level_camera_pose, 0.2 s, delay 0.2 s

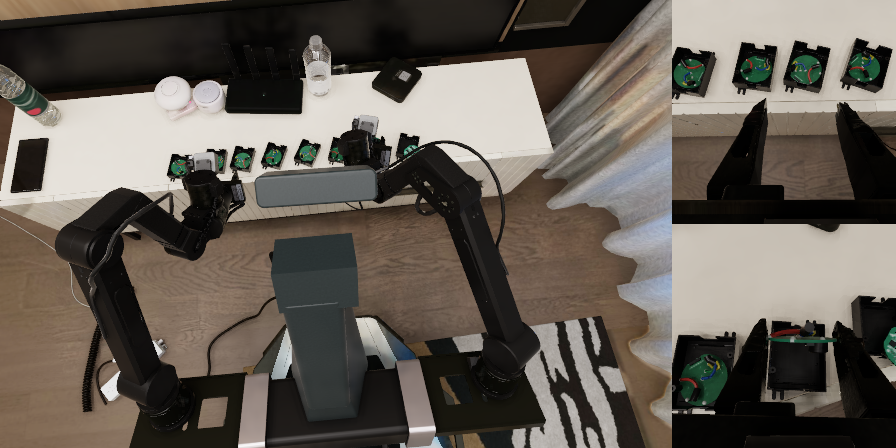R 80 850 489, 22 50 84, 97 -6 -22, 42. L -270 811 372, -7 57 82, 100 0 9, 50. Camera 1073, -1 95 30, 100 1 0
R520712372522550584597494478042 L432703343493557582600500509050

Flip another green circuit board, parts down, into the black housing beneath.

R521713373522549585597499476035 L432703343493557582600500508049
